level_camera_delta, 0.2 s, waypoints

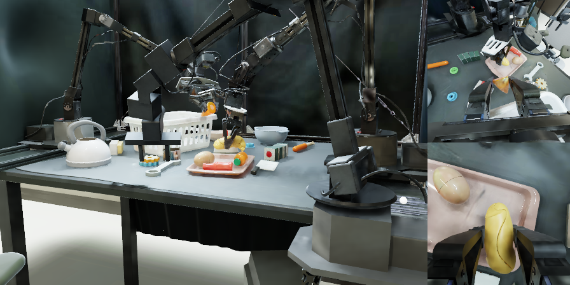R 36 194 1083, -29 96 -1, 0 1 100, 31. L -11 103 1199, 41 56 -72, -81 -14 -57, 30. Camera 248, 0 17 98, 100 1 0

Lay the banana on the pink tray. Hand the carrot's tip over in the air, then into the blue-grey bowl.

R503529495499499497469 L524498511495500498470
